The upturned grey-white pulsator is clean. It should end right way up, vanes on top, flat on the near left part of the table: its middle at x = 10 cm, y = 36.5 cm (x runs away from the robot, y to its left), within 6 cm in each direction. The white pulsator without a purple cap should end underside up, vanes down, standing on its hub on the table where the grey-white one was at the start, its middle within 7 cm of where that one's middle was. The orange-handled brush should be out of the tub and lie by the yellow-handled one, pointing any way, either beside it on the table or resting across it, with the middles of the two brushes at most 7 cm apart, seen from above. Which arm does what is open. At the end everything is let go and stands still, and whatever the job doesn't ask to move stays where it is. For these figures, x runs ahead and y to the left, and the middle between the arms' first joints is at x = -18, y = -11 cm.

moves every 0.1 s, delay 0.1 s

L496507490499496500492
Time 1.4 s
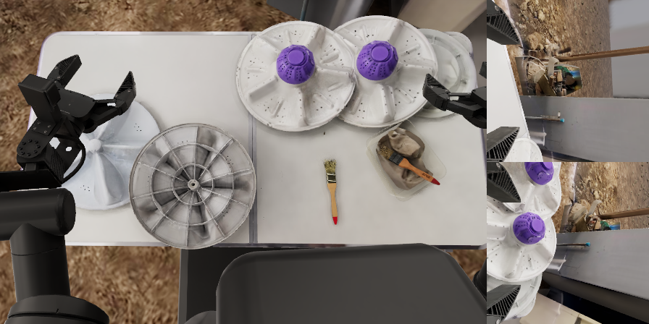C579 R603660329484559579598498521108e599649207 L435662335529530591595502469108e428647191

L491515481497493500492
L488521474496491500481
L486522472496490500484
L489520474496491499489e501488473
L488519474496491500483e496485474
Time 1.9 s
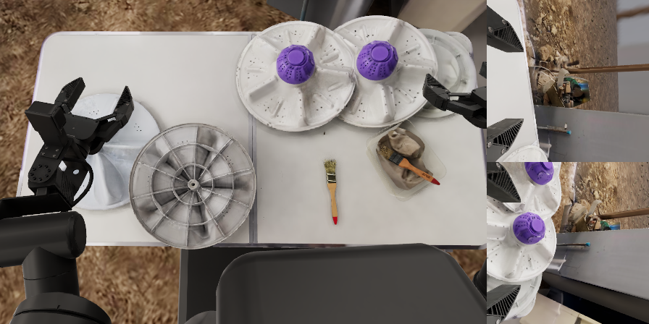C579 R603660329484559579598498521108e599649207 L430670325516534592598500482091e434645182

L489521472495492501487
L491523471495491499490
L489522472496491499483
L488522471496491500486e497482477
L488522471495490500489e490480478
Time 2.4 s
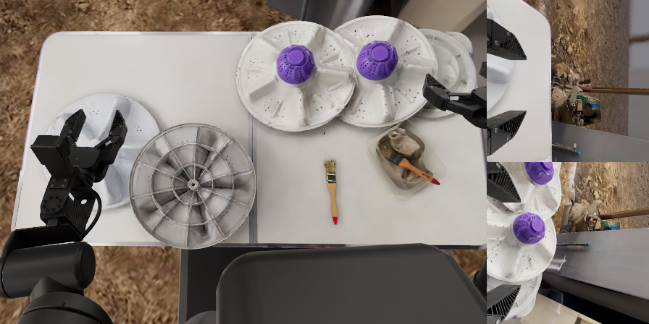C579 R603660329484559579598498521108e599649207 L424679312501540591600499499071e438640170

L490525470494491500483
L491524470495491499486
L490522471496491499489e500486484
L489522472496491500484e493484487
L491521475495493500487
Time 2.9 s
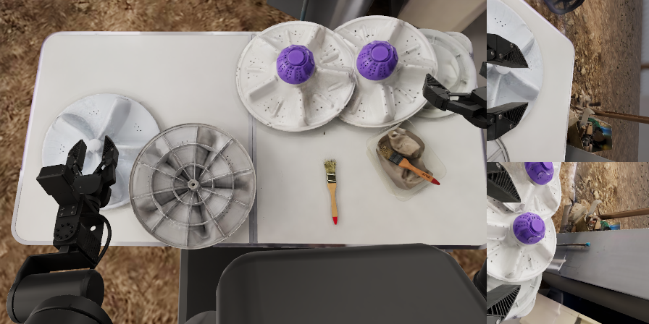C579 R603660329484559579598498521108e599649207 L418690298486547587599499517051e437632161

L494518479496494499490
L494513484497494500500e491490495
L496509489498496500500e481489498
L499508491499499500492
L498508491499498500492
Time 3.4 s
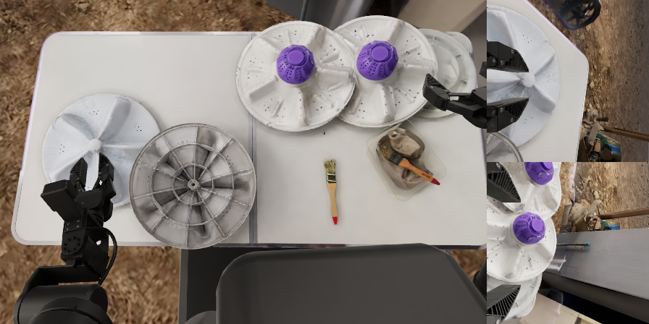C579 R603660329484559579598498521108e599649207 L415696290478551583597500526039e434628158

L497508491498497500494e490494499
L498505493e486493501
L499506493498499500500
L498506493
L498506494499498500500
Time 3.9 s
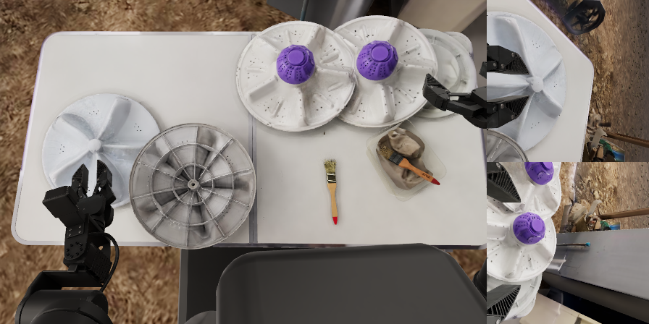C579 R603660329484559579598498521108e599649207 L414699286475553581596500529033e431625158

L498505494e491495501
L500503497e489495502
L501502499
hold
hold
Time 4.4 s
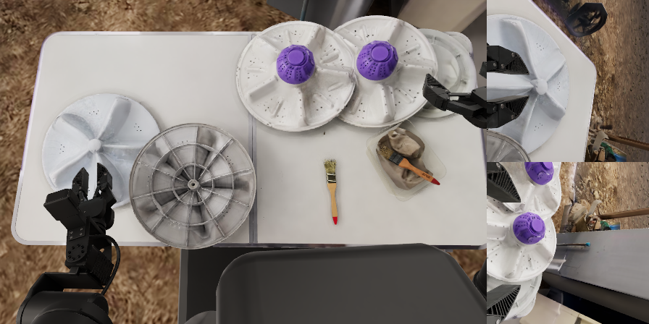C579 R603660329484559579598498521108e599649207 L413700285474553581595500531033e429625158

hold
L500507503
L500514507
L500516510
L500514510500501500500e495510512
L500511508e493506510
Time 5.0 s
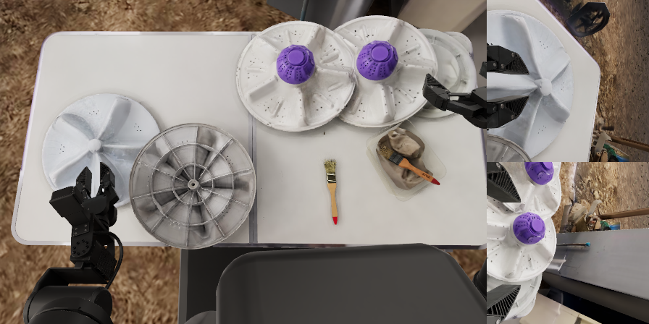C579 R603660329484559579598498521108e599649207 L413705287474554580595500531033e429628161

L500509506
L500508504
L500507503
L500505503
L501505503
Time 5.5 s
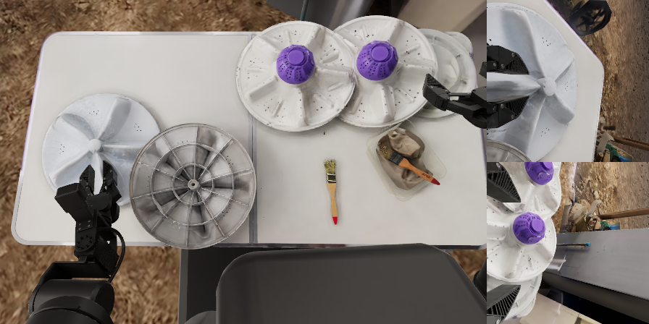C579 R603660329484559579598498521108e599649207 L412710288474554580595501531033e427630164

L501506503
L501506503
L500503502501501499467
L501501502501501499467e496500502
L500500501500500500476
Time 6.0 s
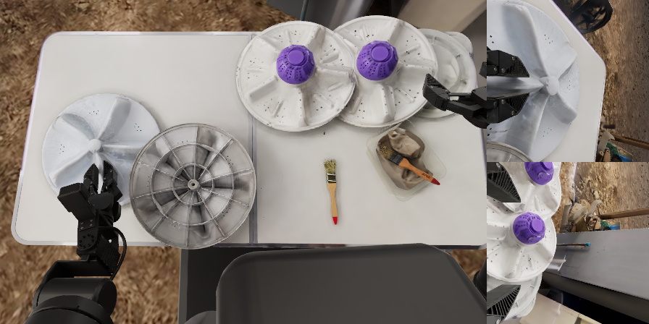C579 R603660329484559579598498521108e599649207 L413712289475553581595500530020e428632165

L500500500500500501485
L500500500500500500484
L500500500500500500485
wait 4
L500499506
L500499511
L501499520
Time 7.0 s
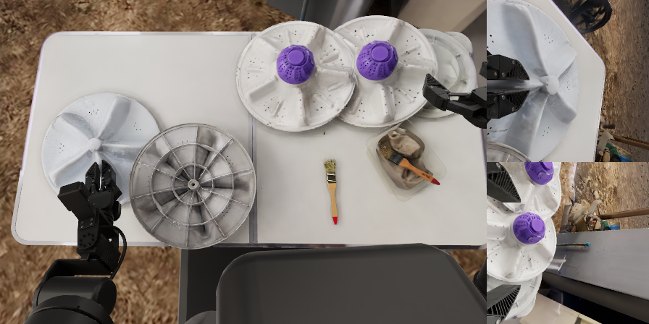C579 R603660329484559579598498521108e599649207 L413712290475553581595500530016e427632166

L502498526
L505498529
L506498529
L507498528
L508498528
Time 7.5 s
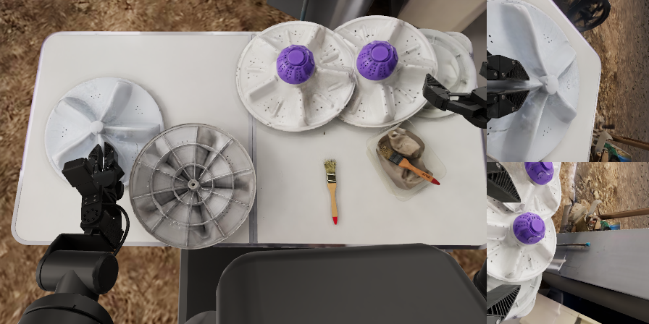C579 R603660329484559579598498521108e599649207 L414712302474554580595500530015e426638174

L509498528
L510498528
L511498527
L511498527
L512499527
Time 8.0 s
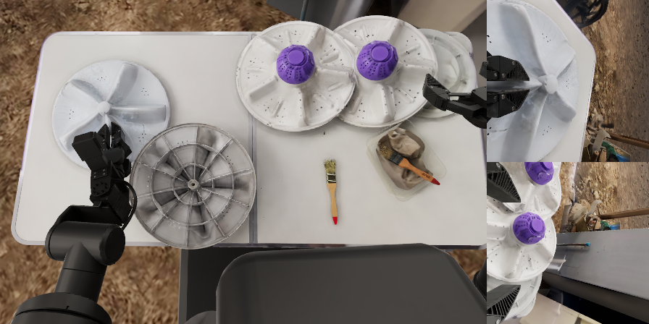C579 R603660329484559579598498521108e599649207 L417712315474554580595500530014e427644185

L513499527
L514499526
L515499525
L515499525
L516499525
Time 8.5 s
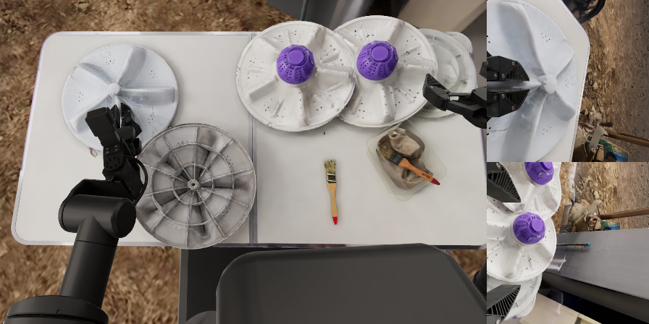C579 R603660329484559579598498521108e599649207 L423711328474553581595500530013e430649195

L516499524
L515500522
L511500515
L510500512
L509500511e498501513
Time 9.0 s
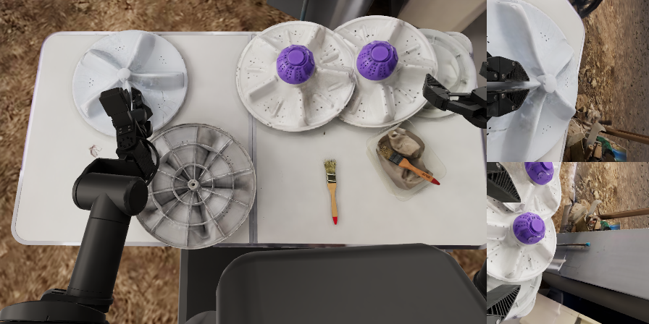C579 R603660329484559579598498521108e599649207 L429711337475553581595500530013e433652205

L509500511e497500513
L508500509
L506500507
L506500506
L506500506
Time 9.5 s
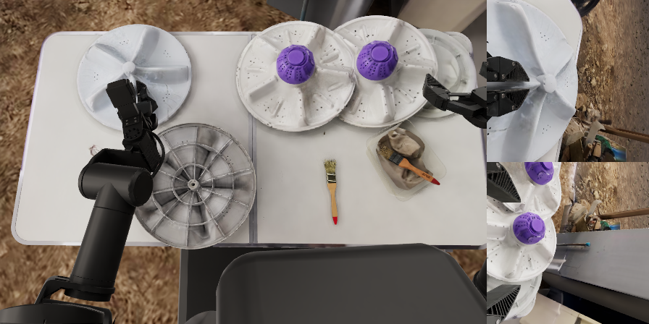C579 R603660329484559579598498521108e599649207 L431711342474553581595500530012e433652209

L506500507
L506500506
L504501503500500500518e496499505
L502501501500500500518e495498503
L501501500500501500516
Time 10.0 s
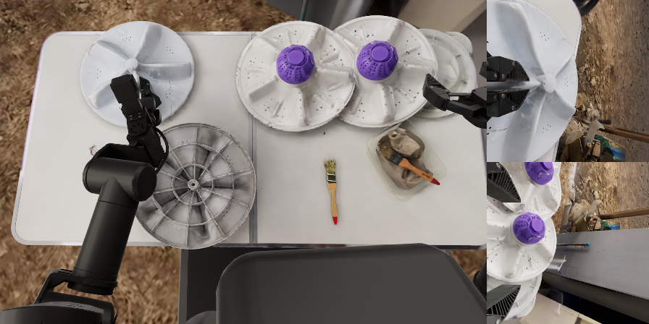C579 R603660329484559579598498521108e599649207 L433711344475553581595500530018e433652212

L500499501500500500507
hold
hold
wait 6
R501505493498498499495 L500490500
R502510487497495498495 L500480500
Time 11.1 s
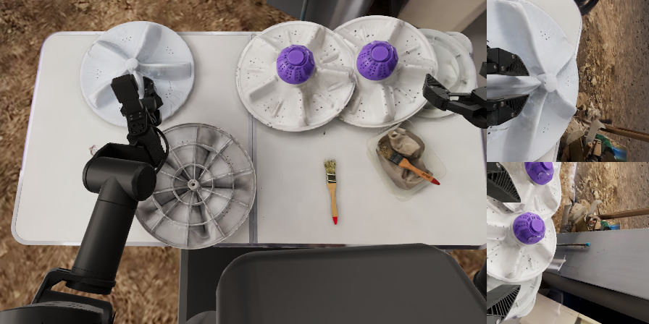C579 R603660329483559579598498522108e600649207 L434711344475554580595500530028e433652212

R505513483496494498489 L499469500
R506515481495494498491 L498465499
R505511486496495498493 L498471500
R505513483496494497489 L499484490502503504500
R505517477495492497491 L500493478502506508500
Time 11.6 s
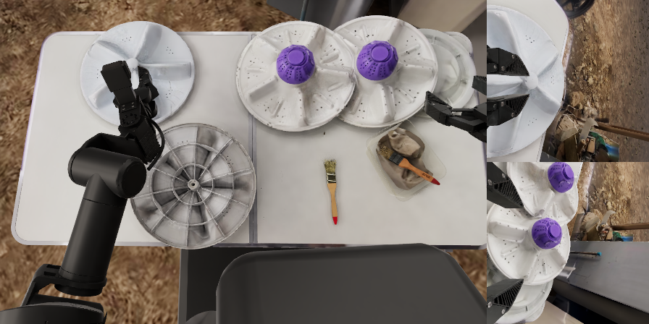C579 R604665322477565573595497532096e606645200 L434697344475553581596500529028e429650210

R507521473493491496484 L503497467501508510505
R508520474493492496488 L506496463501509511505
R506514481495494497492 L505498471501507508500
R505514482496494498488 L505498471501508508500
R505515480495493498490 L505494467502509511500
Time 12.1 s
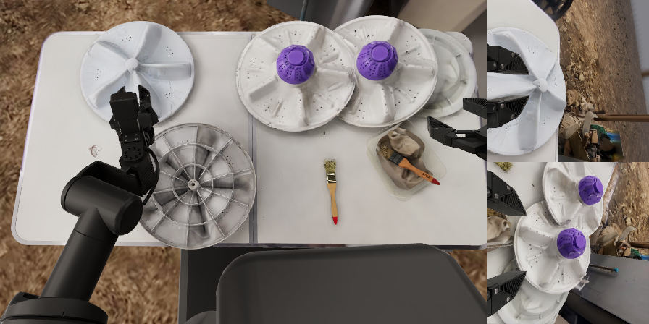C579 R606673311471572563589495546079e613639191 L435694330477546586597516518033e420645198

R506515481495494498493 L505497468501508510500
R505514481496494497488 L506498467501508509500
R505516478495493497490 L505495465501509511500
R505515480495494497493 L505498468500508509500
R506515481495494497489 L505496468501508509500e487478480
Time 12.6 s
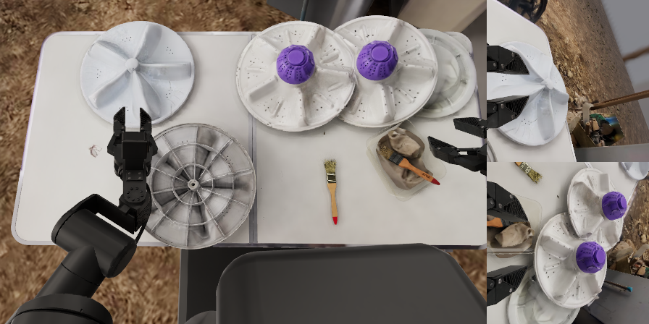C579 R608680302467578554582496556064e617633184 L438690315482539590594533504033e411635187

R505516479495492497490 L504494465502509511500e486475479
R506514481495494498492 L503497468501507509500
R506514481495494498489 L503497468501507509506
R506514481495493497491 L504494465502509511506
R506513483496494497493 L504497468501508510500
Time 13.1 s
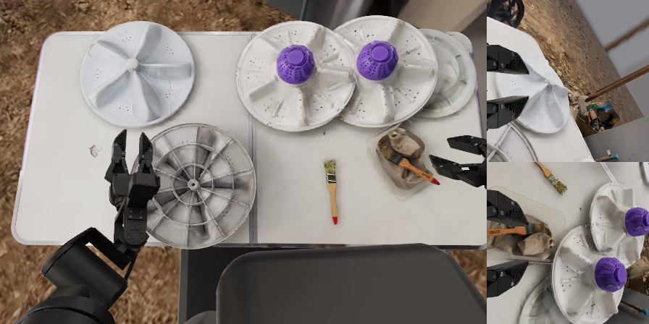C579 R609687293465583543575497566051e621628180 L440686300488533594587549494035e404623179

R505512483496495498490 L504499468501508510500
R504514482495494498492 L505498465502509511500
R504511486496495498494 L504502470500508509500
R503510487497495498493 L504506470500508510500
R503511485497495498494 L505505467502510513500
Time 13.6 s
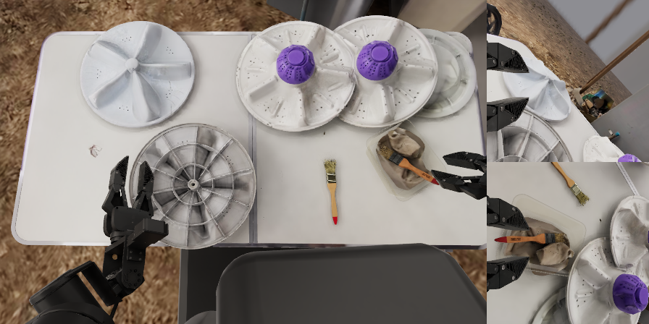C579 R612693285464587534568499573039e624623178 L442685286496528596575565484038e398612177

R502509488497497499495 L504508473500507508500
R501504495 L503509473500507508500
L504508469502510513500
L503509475500507509500
L502509474500507509500
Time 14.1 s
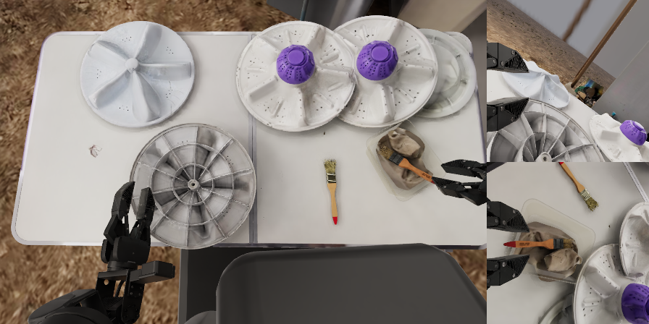C579 R612695282464588531565500576034e625622178 L445687272505525597558578477038e395606178

L504508469502510512500
L502510474500507509500e501495495
L502508475501507509500e502495494
L503508469502510513500
L501509475500507509500
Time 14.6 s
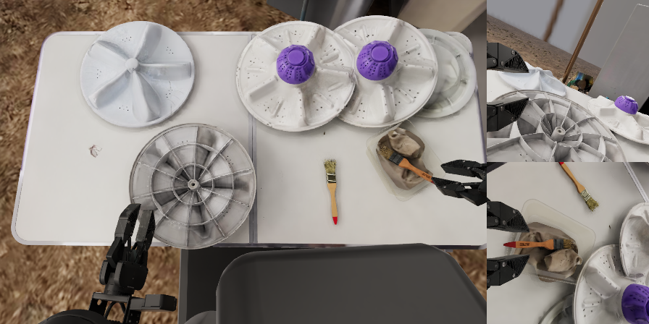C579 R612695282464588530565500576034e625622178 L447690260515523596539588473038e395604177

L502508474501507509500
L504507469503510512500
L502509475500506509500
L502508475500507509500
L504507471502509511500
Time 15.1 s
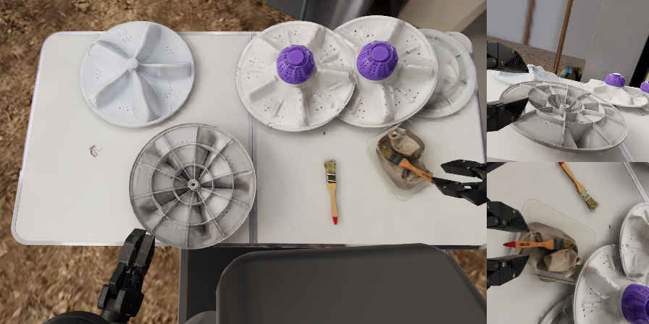C579 R612695282464588530565500576034e625622178 L448693248523524594520594471038e395602175

L502508474501507509500
L502507479501505507500
L502505481501506507500
L502505481500505507500
L501504484500504506500
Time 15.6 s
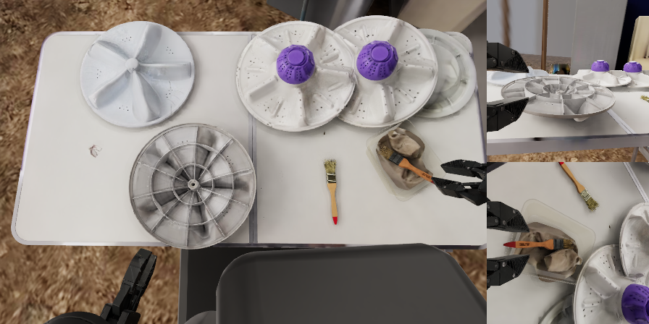C579 R612695282464588530565500576034e625622178 L450696237531525592502596473038e396602174

L501504489500503503500
L500504491500502503500
L501502492501502503500
L501502492500502503500
L501502492500503503500
